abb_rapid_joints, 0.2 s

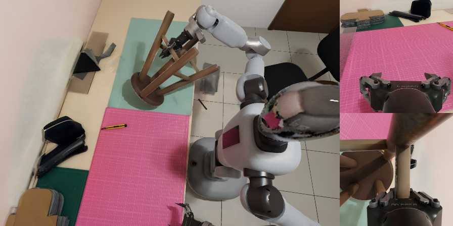R joints -106 22 96 108 7 30 -66, 434 -445 387, 73 42 -55, 48 27 84, 21. L joints 129 -72 -74 -137 -28 30 30, 299 341 137, 79 -20 -57, -25 -97 0, 102. Camera 321 207 1176, 4 -38 -93, -99 -11 0
T_ROB_R: MoveAbsJ [-105.6,22.1,96.3,108.0,6.9,29.7,-66.1], vmax, fine, tool0;
T_ROB_R: g_MoveTo 21.2;
T_ROB_L: MoveAbsJ [129.3,-72.4,-73.8,-136.5,-28.1,29.7,29.9], vmax, fine, tool0;
T_ROB_L: g_MoveTo 101.8;

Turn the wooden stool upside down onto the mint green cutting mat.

T_ROB_R: MoveAbsJ [-105.5,17.5,96.4,107.1,7.8,26.0,-66.9], vmax, fine, tool0;
T_ROB_R: g_MoveTo 0.0;
